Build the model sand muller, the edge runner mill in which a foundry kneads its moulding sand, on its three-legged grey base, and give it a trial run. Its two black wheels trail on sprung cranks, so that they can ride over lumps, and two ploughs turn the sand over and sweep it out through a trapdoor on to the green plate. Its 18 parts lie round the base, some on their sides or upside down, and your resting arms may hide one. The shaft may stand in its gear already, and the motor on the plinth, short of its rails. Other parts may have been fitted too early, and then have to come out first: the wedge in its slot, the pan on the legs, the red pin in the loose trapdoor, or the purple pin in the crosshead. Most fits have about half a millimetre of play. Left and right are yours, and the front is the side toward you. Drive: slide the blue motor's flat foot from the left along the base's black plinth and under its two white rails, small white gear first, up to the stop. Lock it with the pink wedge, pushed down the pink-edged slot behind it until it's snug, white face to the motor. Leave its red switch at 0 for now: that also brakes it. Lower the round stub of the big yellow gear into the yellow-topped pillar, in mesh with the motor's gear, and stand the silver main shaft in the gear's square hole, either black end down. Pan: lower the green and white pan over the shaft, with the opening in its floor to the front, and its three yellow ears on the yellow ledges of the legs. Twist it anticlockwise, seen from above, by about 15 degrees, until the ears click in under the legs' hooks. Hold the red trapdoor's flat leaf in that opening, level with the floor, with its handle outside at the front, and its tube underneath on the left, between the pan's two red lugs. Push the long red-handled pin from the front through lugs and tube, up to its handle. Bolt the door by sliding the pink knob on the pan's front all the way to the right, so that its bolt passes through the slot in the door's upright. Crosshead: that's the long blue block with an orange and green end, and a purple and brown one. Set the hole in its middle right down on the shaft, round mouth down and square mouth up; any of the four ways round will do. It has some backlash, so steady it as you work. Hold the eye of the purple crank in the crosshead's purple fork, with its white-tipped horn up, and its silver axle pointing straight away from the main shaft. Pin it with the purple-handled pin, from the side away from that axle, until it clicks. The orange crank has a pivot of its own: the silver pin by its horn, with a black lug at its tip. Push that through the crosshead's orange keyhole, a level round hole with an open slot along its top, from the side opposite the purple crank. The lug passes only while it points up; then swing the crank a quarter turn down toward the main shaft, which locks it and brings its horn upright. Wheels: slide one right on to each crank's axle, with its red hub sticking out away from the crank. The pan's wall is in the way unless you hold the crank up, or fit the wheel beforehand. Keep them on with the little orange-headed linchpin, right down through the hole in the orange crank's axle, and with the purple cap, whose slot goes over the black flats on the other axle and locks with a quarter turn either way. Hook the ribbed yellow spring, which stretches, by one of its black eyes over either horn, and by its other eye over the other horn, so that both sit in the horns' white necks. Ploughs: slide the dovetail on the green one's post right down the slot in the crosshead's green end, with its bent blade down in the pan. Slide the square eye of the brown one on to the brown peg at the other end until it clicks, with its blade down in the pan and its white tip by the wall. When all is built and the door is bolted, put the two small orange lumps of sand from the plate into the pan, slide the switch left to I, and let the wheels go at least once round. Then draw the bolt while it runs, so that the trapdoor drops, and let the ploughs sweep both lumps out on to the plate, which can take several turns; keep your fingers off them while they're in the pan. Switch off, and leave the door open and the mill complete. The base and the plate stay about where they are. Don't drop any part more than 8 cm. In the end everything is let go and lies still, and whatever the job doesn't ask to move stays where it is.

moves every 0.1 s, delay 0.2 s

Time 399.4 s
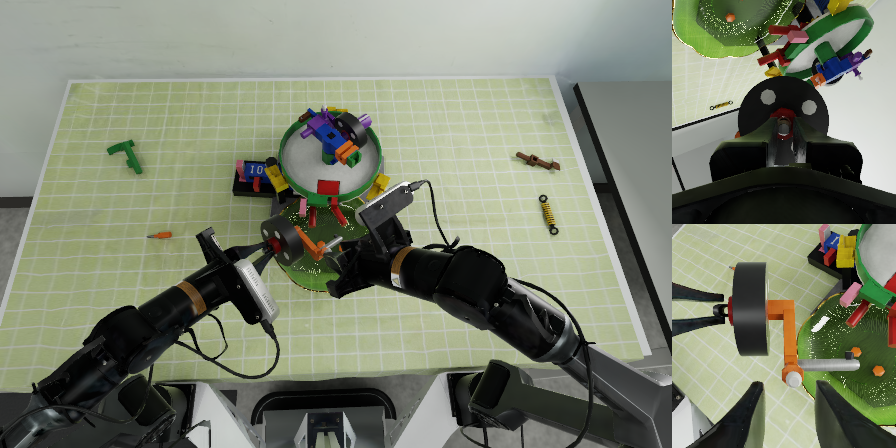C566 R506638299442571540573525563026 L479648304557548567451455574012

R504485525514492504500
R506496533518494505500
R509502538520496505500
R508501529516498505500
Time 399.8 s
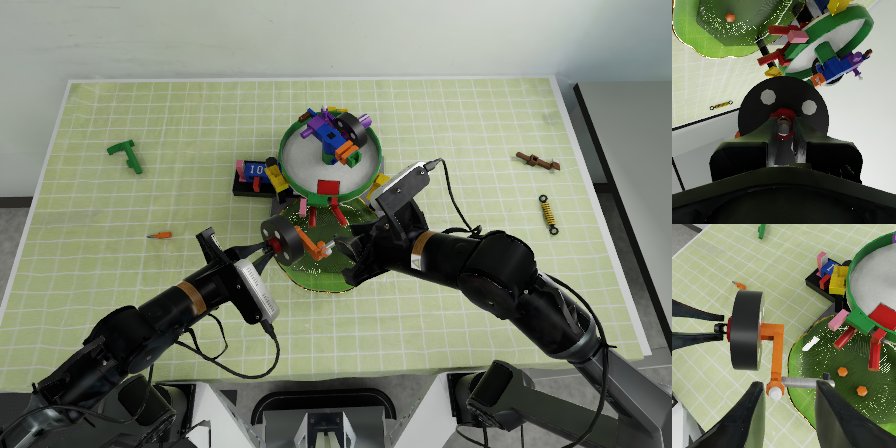C566 R509632304438566543569520570026 L479648304557548567451455574012

R512502528516501504500
R517503529517504503500
R517503527515505502500
R516512522513505502500
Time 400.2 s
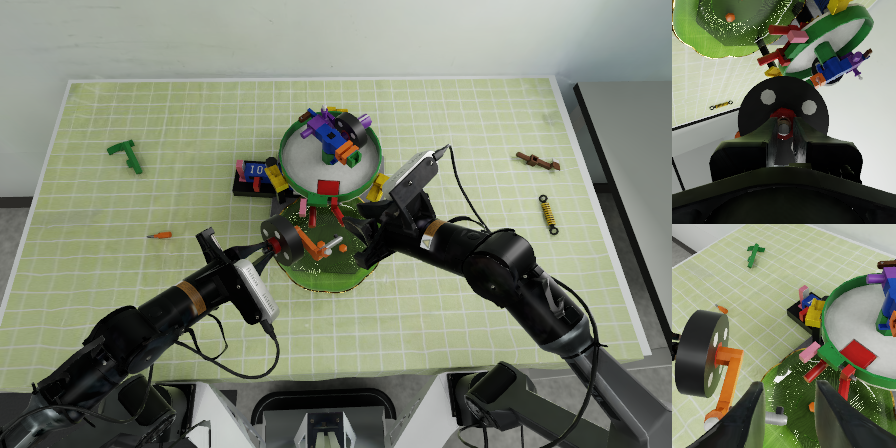C566 R512635314435555552567510573026 L479648304557548567451455574012

R516521518511506502500
R515522516510506502500
R510511511507504502500 L498485499505500497490
R505499507505503502500 L496469497509500494490
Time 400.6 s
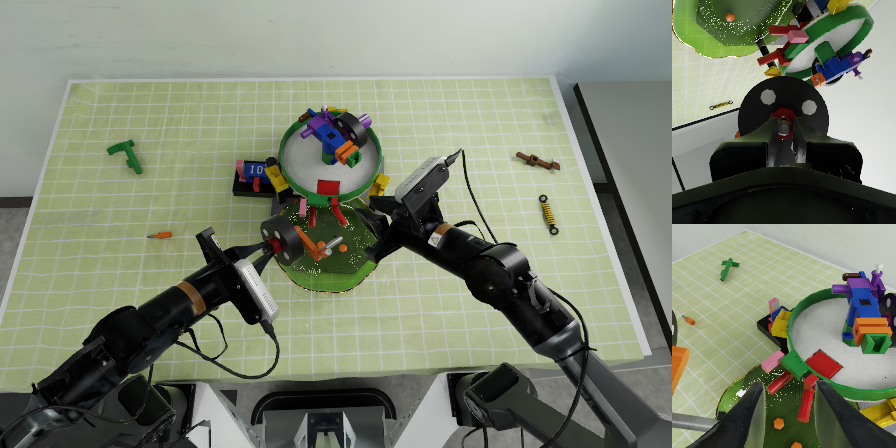C566 R517643320437548561570502571026 L479648304557548567451455574012

R503493505503502502500 L495458496512500492490
R502494504502501501500 L497469498508500493490
R502495503 L498472505512500495490
R502495503 L499472512517499498490
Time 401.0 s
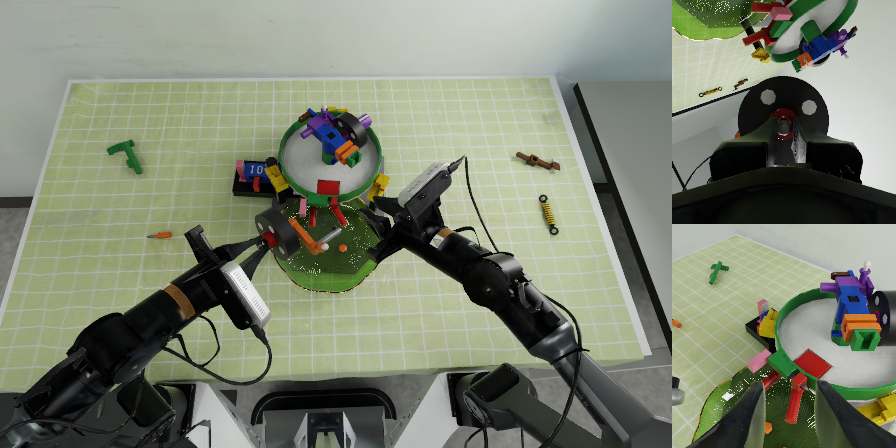C566 R519645322438545564572500570026 L478639304559538571448450570012

R501495502 L501473520521499501490
R500496502 L503477526522498503490
R500496501 L504486531522497507490
R500497501 L505494533521497510490
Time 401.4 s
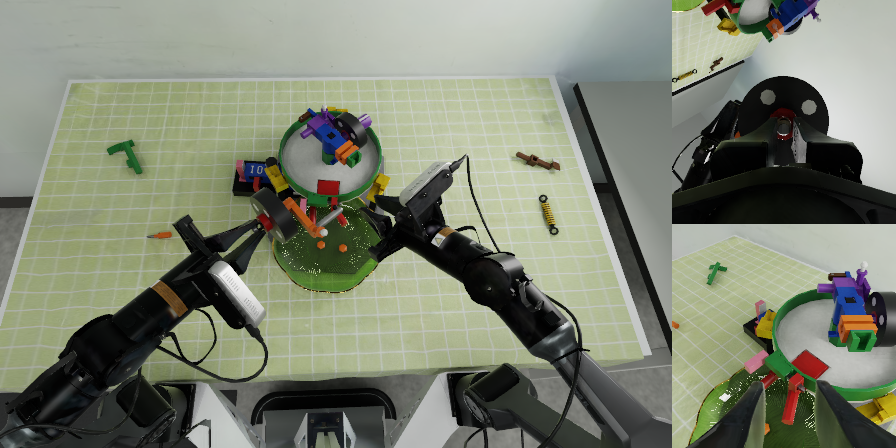C566 R519645323438545564572500569026 L478628307560521577447438559012

R500497501 L505501533521497512490
L505506533520497513490
L505510532519496513490
L504510531519496514490
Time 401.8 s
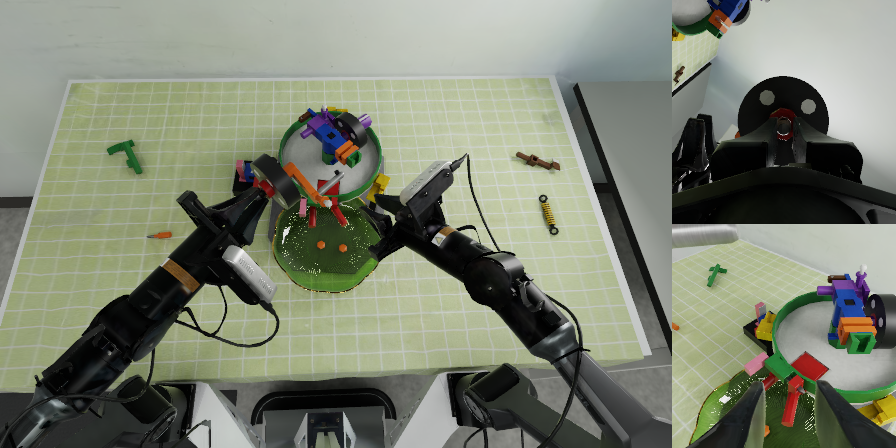C566 R519644323438544565572500569026 L479624317556507582453420538012

L502513530519495514490
L501516530517495513490
L500521529517495514490
L499524528516495515490
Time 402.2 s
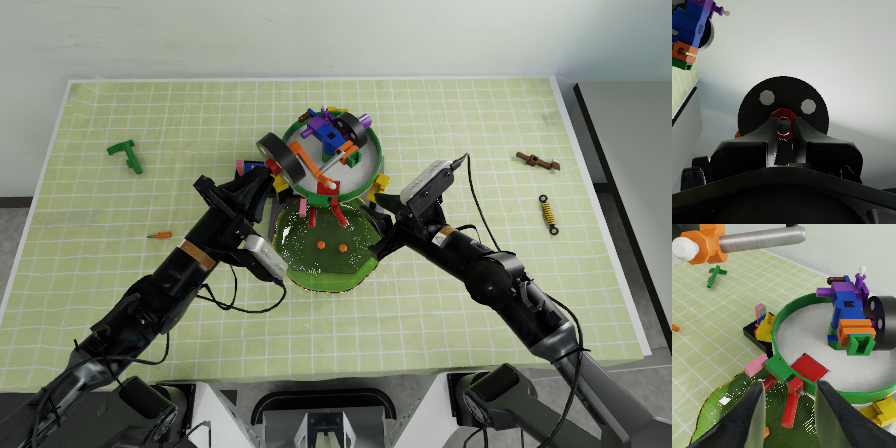C566 R519644323438544565572500569026 L480625327554496584467407516012

L499532526514495516490
L499539525512495516490
L499536519508496513490
L499539514502498510490
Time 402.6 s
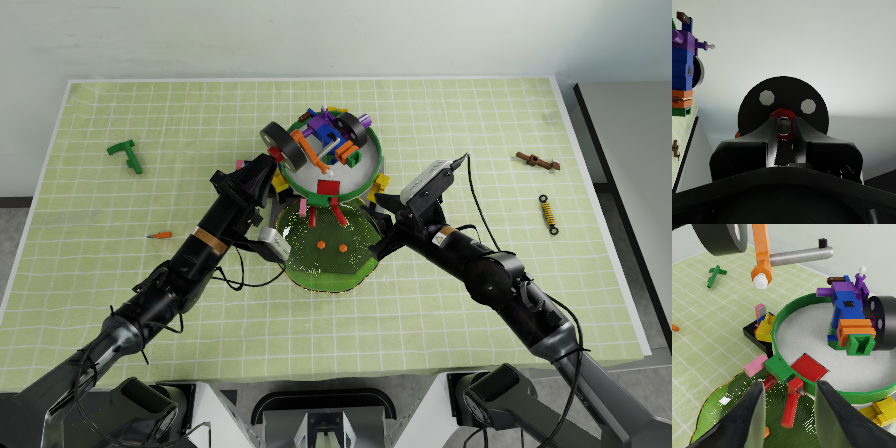C566 R519644323438544565572500569026 L480632336551489585483401497012

L499538510497499507490
L499538508495499506490
L499535506494499505490
L499531505495499505490
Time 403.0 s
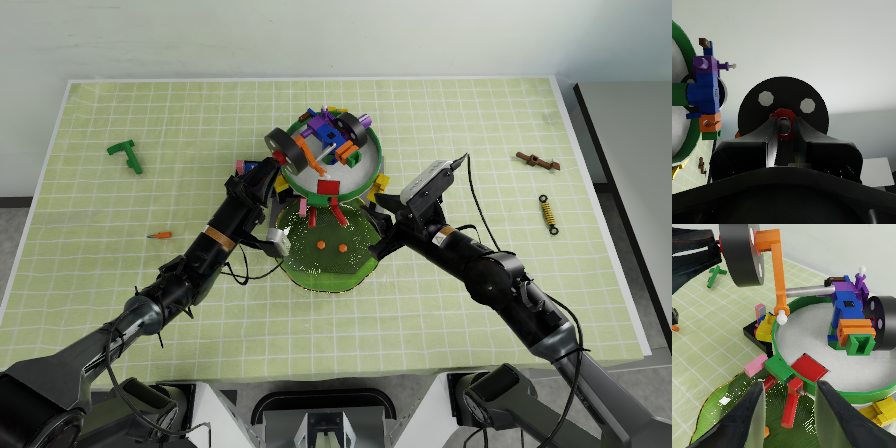C566 R519644323438544565572500569026 L480642340550491586494400493012

L499524504495499503490
L500520504496499502490
L501518505496499502490
L502518505496499501490
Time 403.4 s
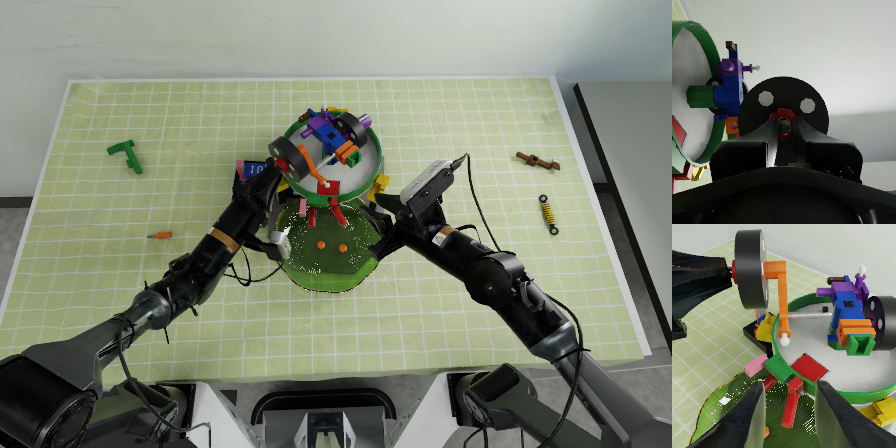C566 R519644323438544565572500569026 L480649342551496586498400496012

L502517506496499501490
L502515506496499501490
L503513505496499500490
L502510505497499500490
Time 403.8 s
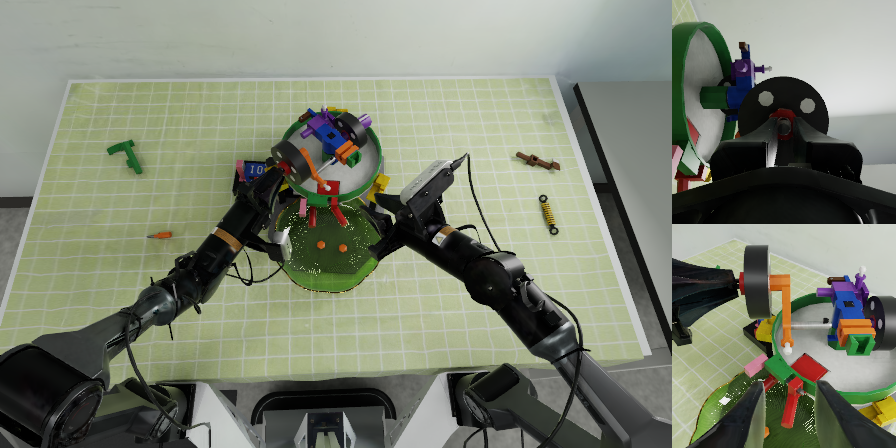C566 R519644323438544565572500569026 L481653343551499586501400498012

L501508504
L500507503
L499506502
L499506502
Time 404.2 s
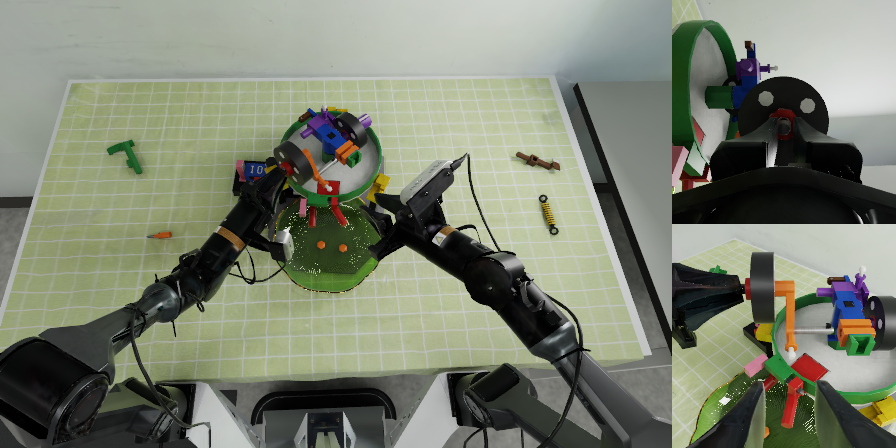C566 R519644323438544565572500569026 L482654344551500586501400499012

L499506502
L500505502
L500504501
hold
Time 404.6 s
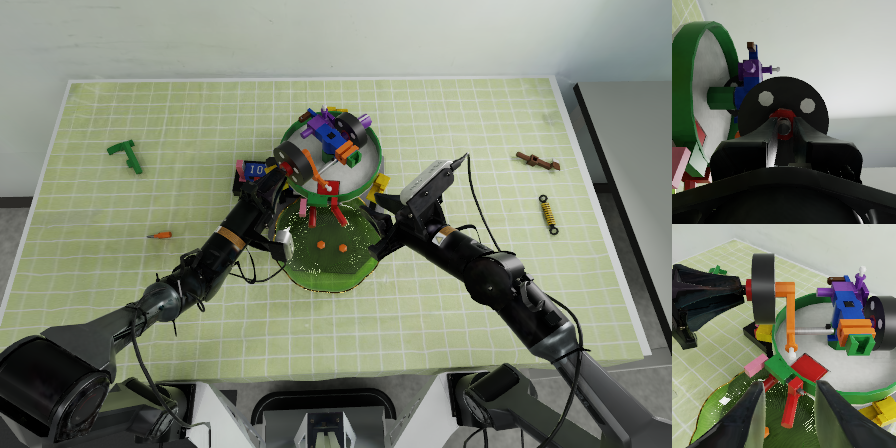C566 R519644323438544565572500569026 L481655344550501587501400500012

hold
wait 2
L503499500
L505498501
L505498502
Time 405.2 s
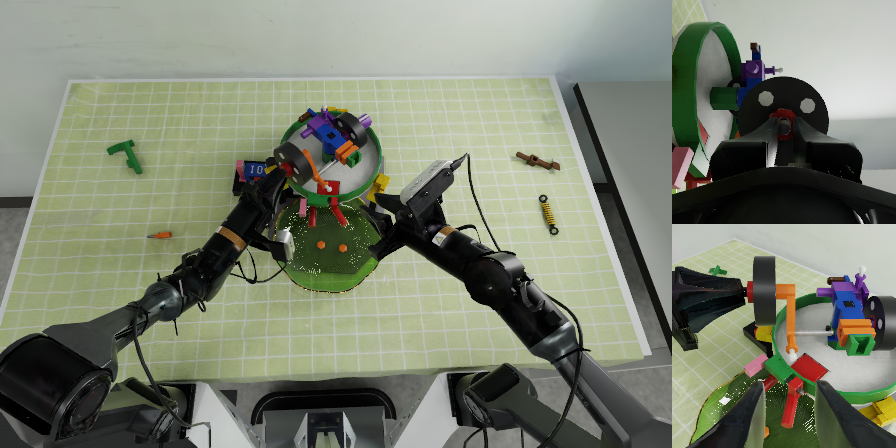C566 R519644323438544565572500569026 L482656344550501587501400501012

L503500502
hold
L500502500
hold
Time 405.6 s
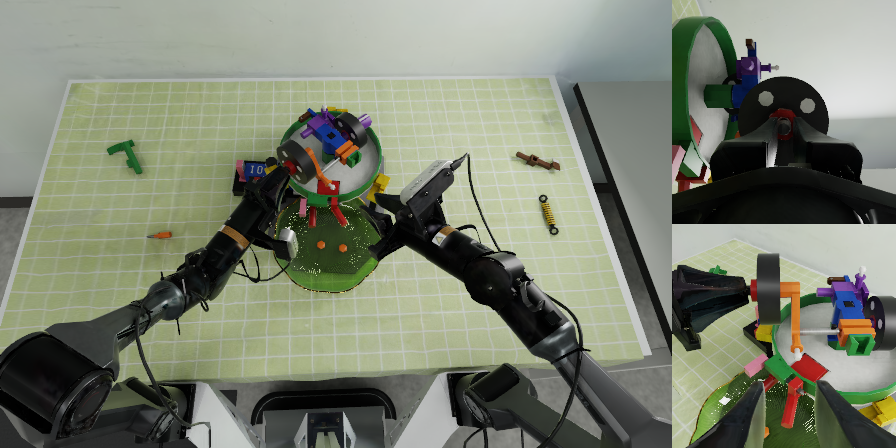C566 R519644323438544565572500569026 L483655344550500587500400501012

hold
L499501501
L498500501
hold
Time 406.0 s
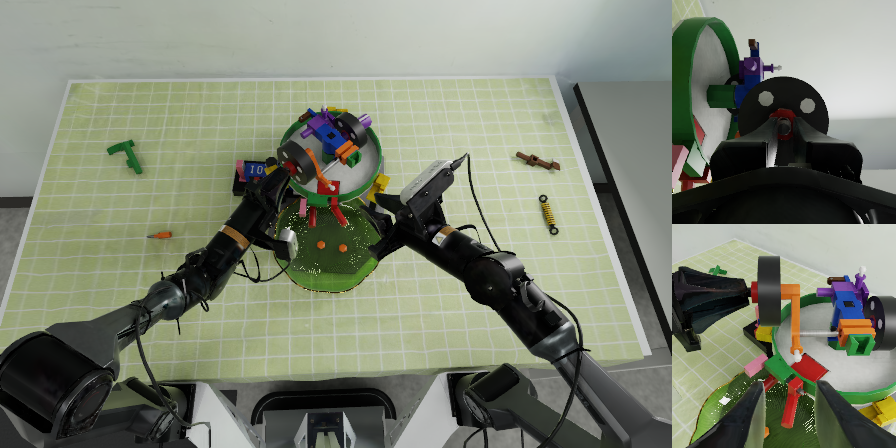C566 R519644323438544565572500569026 L483655345550501587501400501012

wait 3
L501500501
L503500502
L504500503
L505501503
L506501504
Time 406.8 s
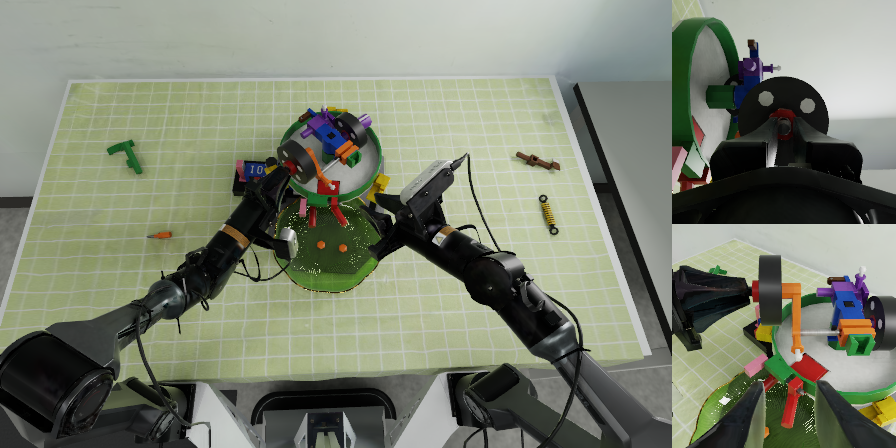C566 R519644323438544565572500569026 L483655345550501587501400501012

L507501505
L507501506
L506501506
L505501505
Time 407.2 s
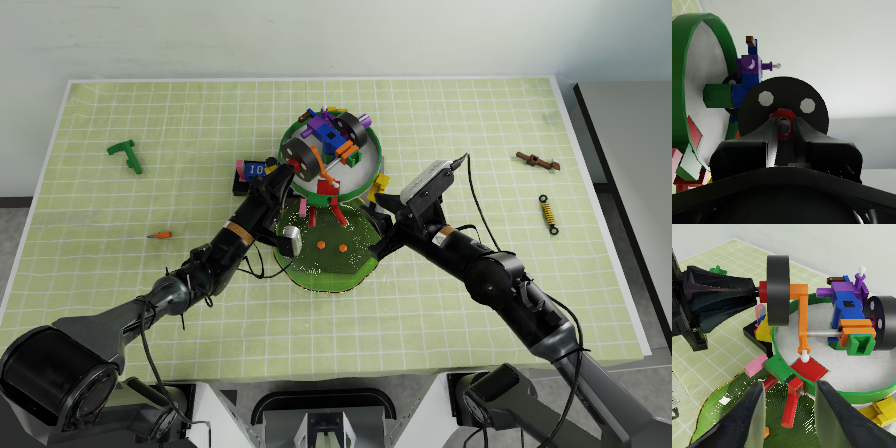C566 R519644323438544565572500569026 L485655346550501586501400501012

L505501505
L506501506
L505501505
L505501505
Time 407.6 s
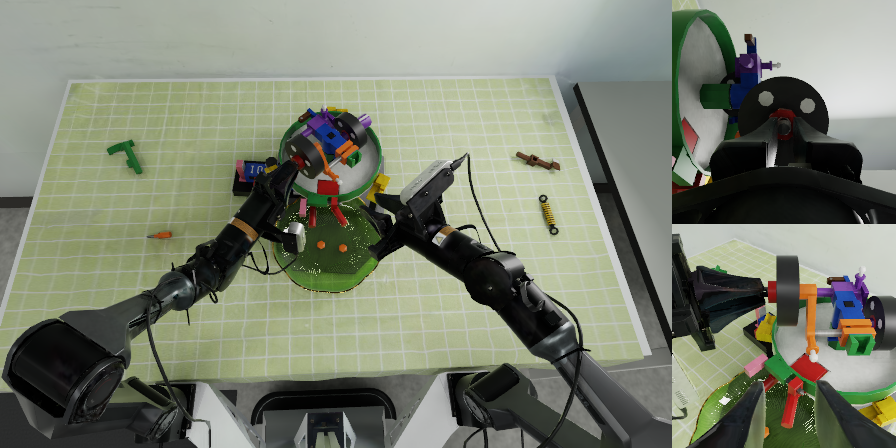C566 R519644323438544565572500569026 L487655348550501586501400501012

L506501505499500499490
L505501505
L505501505
L506501505
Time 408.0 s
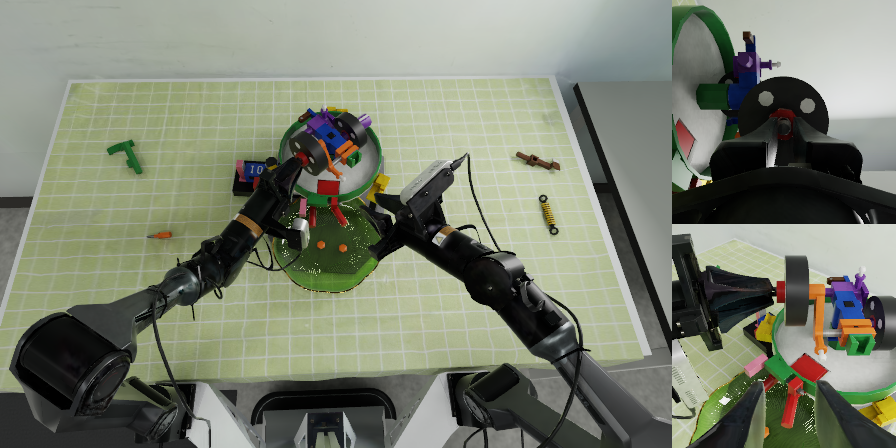C566 R519644323438544565572500569026 L489655350550501586501400501012

L505501505
L506501505
L506501505
L505501504
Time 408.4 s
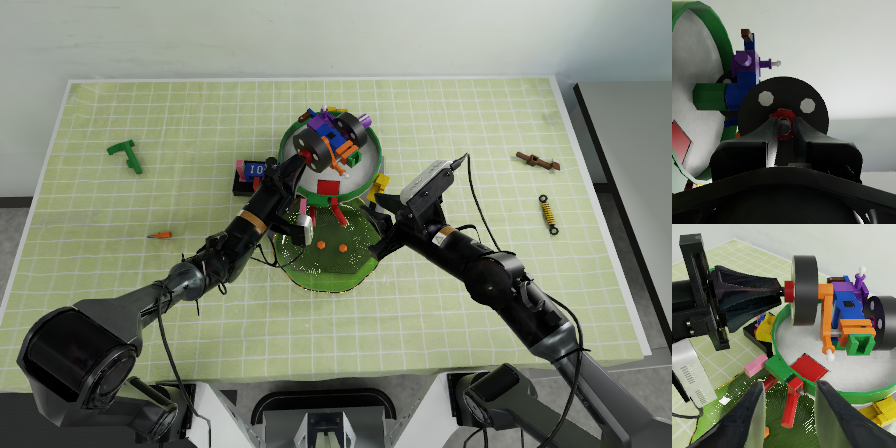C566 R519644323438544565572500569026 L490655352551501586501400501012

L506501505
L506501505
L506501505
L504501502
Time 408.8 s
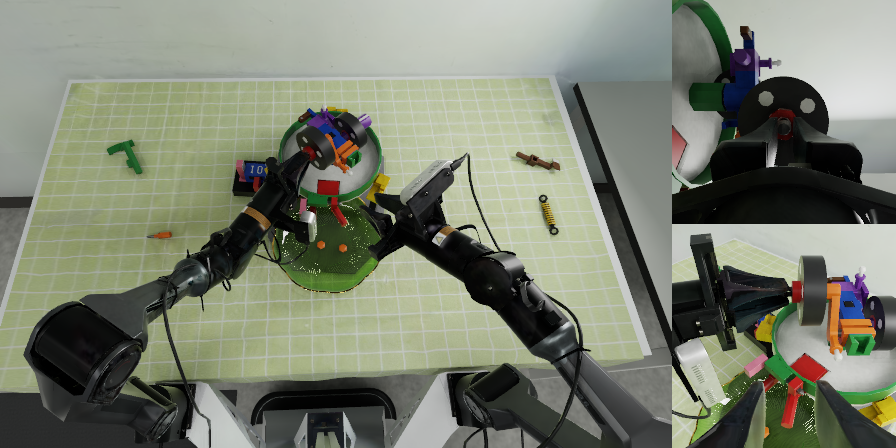C566 R519644323438544565572500569026 L492655353551502586500400502012

L502500501
hold
hold
L499503502495499495490
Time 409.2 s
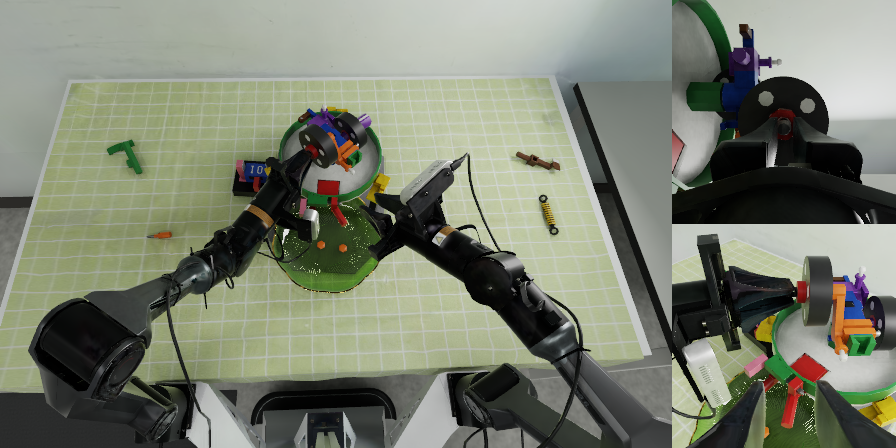C566 R519644323438544565572500569026 L493655354551502586500400502012

L497504504490499491490
L496506505486499487490
L495507506484499485490
L495508506484500485490
L496508505484500486490
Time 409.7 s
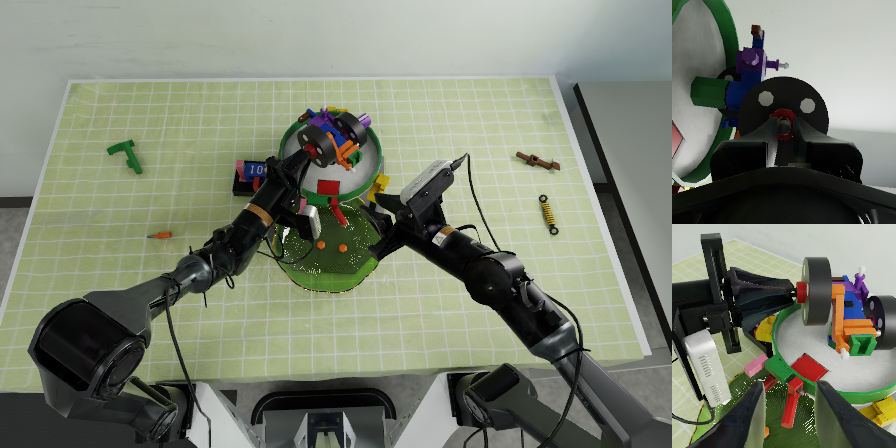C566 R519644323438544565572500569026 L492656355550505587490401511012

L496508505484501486490
L496508505484501486490
L496509505484501486490
L497509504484500486490
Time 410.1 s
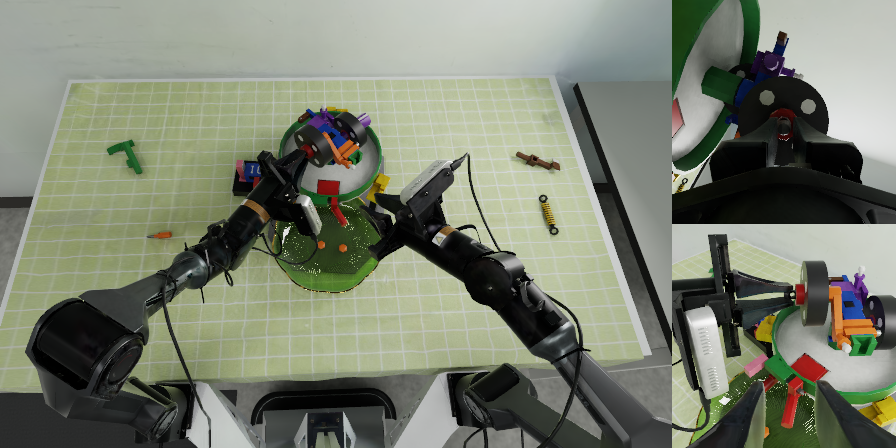C566 R519644323438544565572500569026 L490659356550511586473408528012

L498510503484500485490
L498510503484501485490
L498511503484501485490
L498511502484501485490
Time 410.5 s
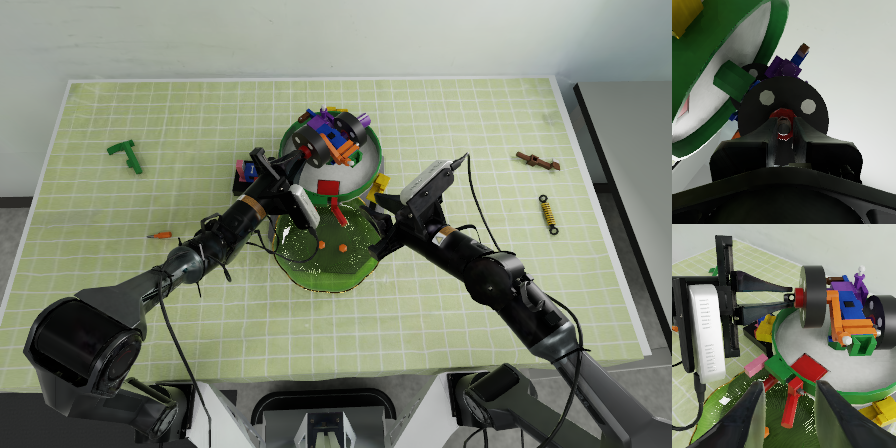C566 R519644323438544565572500569026 L489661357552517584458420542012

L498511502484500486490
L499511501484500486490
L499511501484501486490
L500512500484501485490
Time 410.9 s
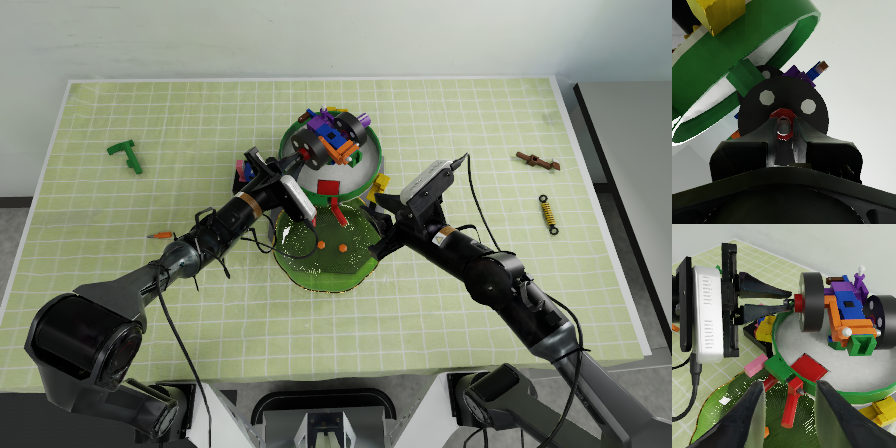C566 R519644323438544565572500569026 L488664358555521581445436554012

L500512500484501485490
L500511499484500485490
L501511499485500485490
L501512499485501485490
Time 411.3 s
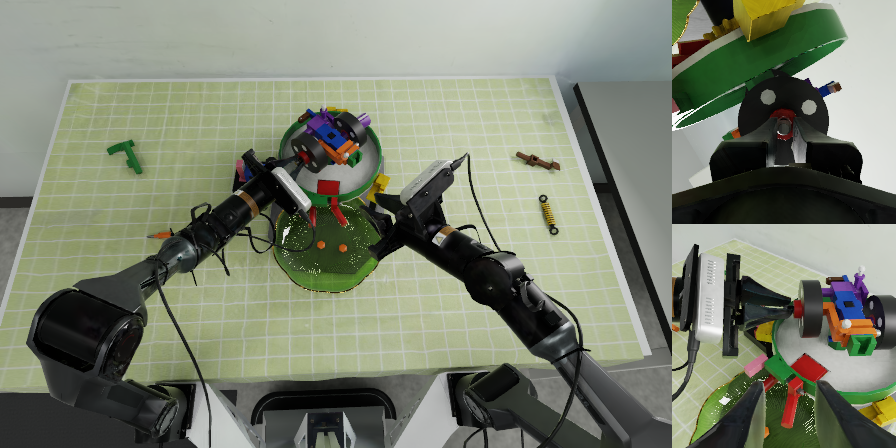C566 R519644323438544565572500569026 L488667358559525577436456563012

L501508499490501490490
L501508499489501490490
L501509498488501489490
L501507498490500491490
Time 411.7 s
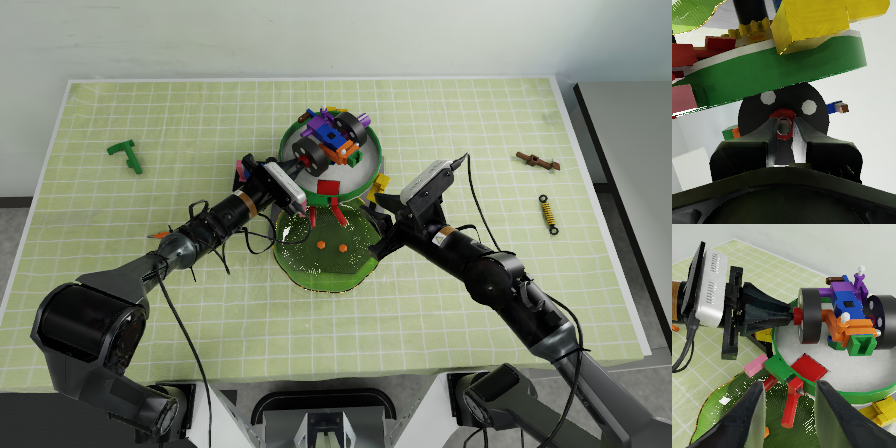C566 R519644323438544565572500569026 L488670358562527573431476568012

L502508498489500490490
L502509498488500489490
L501507498491501491490
L501505499495501495490
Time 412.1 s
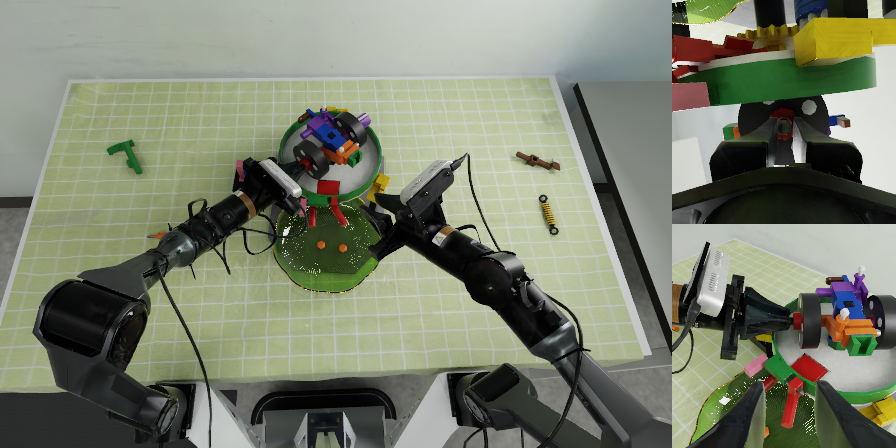C566 R519644323438544565572500569026 L489672357565528571428492569012

L500503500
L500502500
L500502500
L500502500
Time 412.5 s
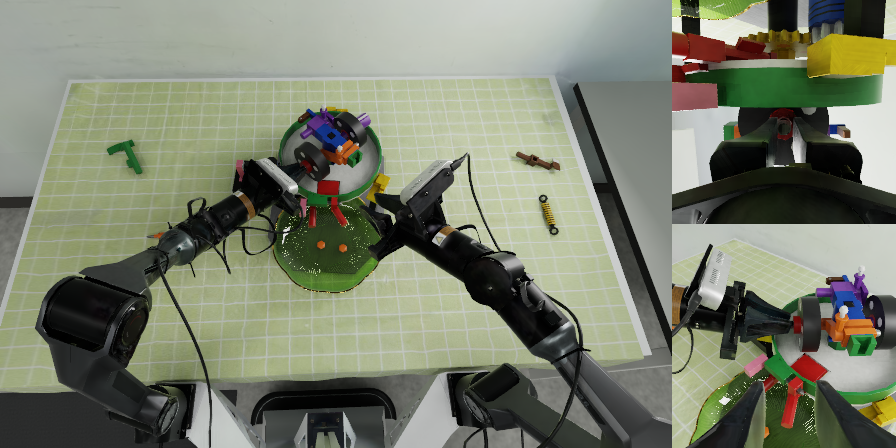C566 R519644323438544565572500569026 L489673357567528569428500570012

L500502500
L500502500
hold
hold
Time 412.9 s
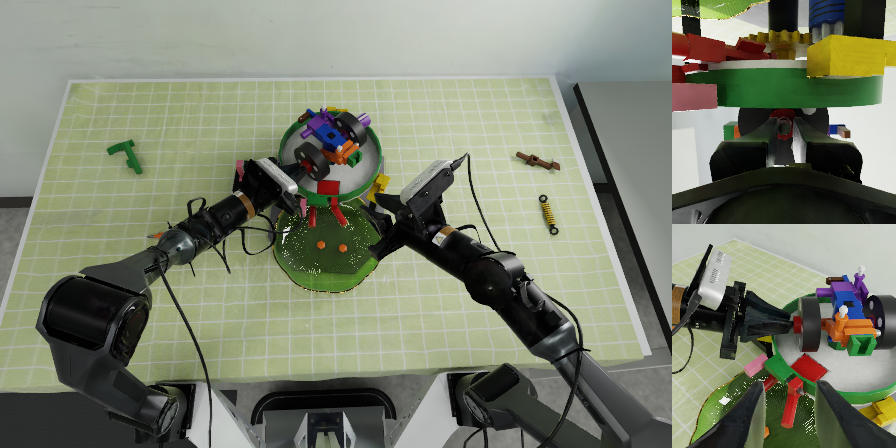C566 R519644323438544565572500569026 L489673357567527569429500570012

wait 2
L500501500499500500517
L500501500499500500517
L500501500499499500512
L499504498
L498505498
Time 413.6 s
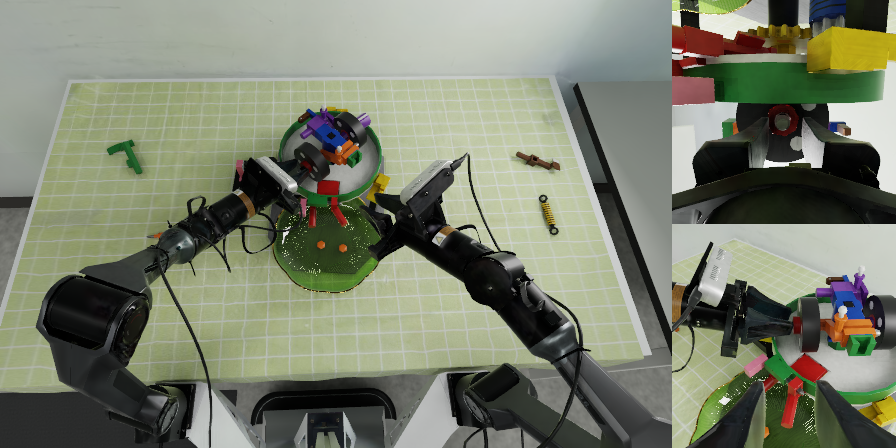C566 R519644323438544565572500569026 L490672358568526569429501570027

L497505499
L498504499
L498504499
L498503499
L499502500
hold
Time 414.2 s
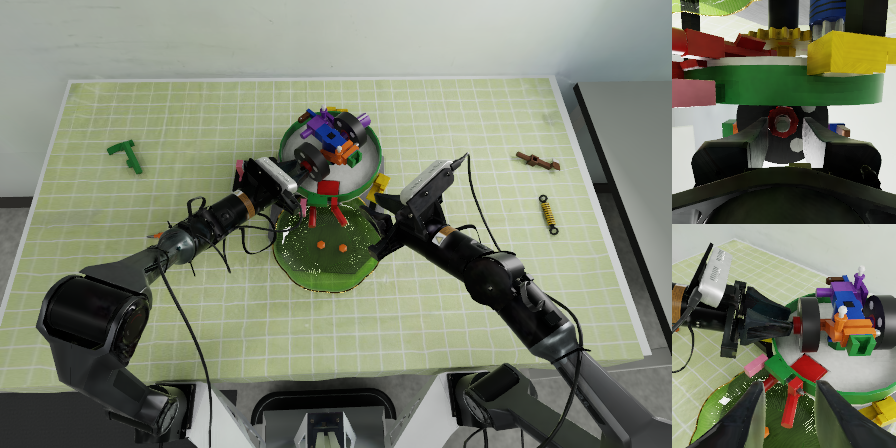C566 R519644323438544565572500569026 L489673357567527569428501570027

hold
hold
hold
L492496491
